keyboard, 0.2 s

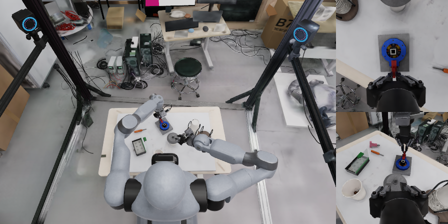R 57 1306 613, -47 74 48, 71 -1 71, 28. L -67 1398 828, 4 99 13, -85 10 -52, 9. Camera 1459, 0 84 54, 100 0 0

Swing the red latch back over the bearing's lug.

R> x1 L> d1 z15
